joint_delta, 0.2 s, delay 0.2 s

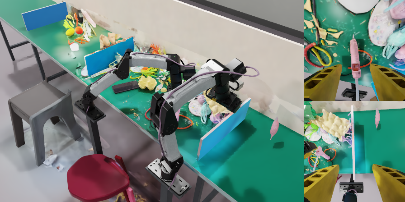R joints -14 78 96 -83 -7 -11, 277 -357 296, 45 1 -89, -1 -100 -2, 74. L joints -48 139 136 -79 1 -84, 330 -66 102, 8 -12 -99, 58 -80 14, 61. Camera -522 -747 1031, 53 55 -65, 72 -69 0

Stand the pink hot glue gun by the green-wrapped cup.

R500500500500500500501 L496549501517492504499
